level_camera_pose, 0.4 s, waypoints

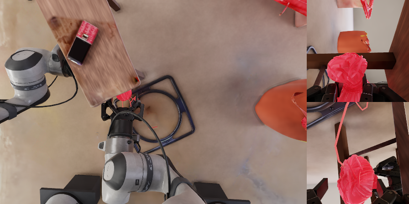R -123 627 -51, -2 55 83, -100 -7 2, 88. L -157 633 19, 98 -1 -18, -1 -100 -1, 37. Camera 828, -2 99 -13, 100 2 0
R469657237498555583400493502088 L461658255598499482499400499037

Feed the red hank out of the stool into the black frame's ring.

R467660242496555584400494499088 L461658255598499482499400499000
